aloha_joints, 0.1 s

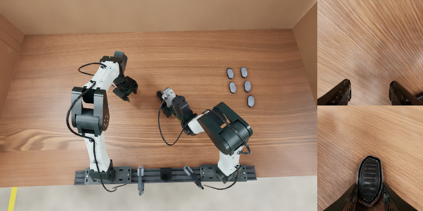R joints 36 114 33 48 -1 -2, 354 0 14, 69 51 -52, 59 -80 0, 30. L joints -8 125 92 -66 15 -56, 364 159 42, -18 -20 -96, 76 -64 0, 38. Camera 19 0 903, 32 3 -95, -2 -100 -4
[-0.147, 2.184, 1.603, -1.150, 0.258, -0.981, 0.41, 0.623, 1.992, 0.584, 0.839, -0.018, -0.032, 0.32]

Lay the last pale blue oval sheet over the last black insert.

[0.067, 2.082, 1.466, -1.117, 0.255, -0.910, 0.41, 0.623, 1.992, 0.585, 0.825, -0.024, -0.036, 0.26]
